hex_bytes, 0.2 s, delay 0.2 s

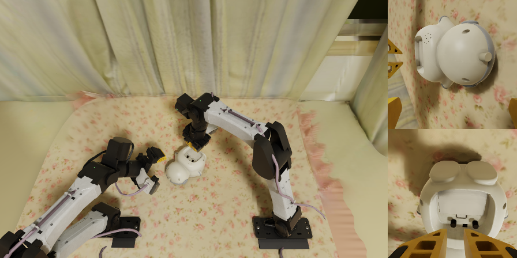R -8 759 445, -15 99 -4, 73 8 -68, 13. L -142 757 351, 69 66 31, -48 73 -48, 94. Camera 877, -1 82 57, 100 1 0

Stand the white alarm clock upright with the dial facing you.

7FC80A7428788028087067F481782881D7ED7F6001
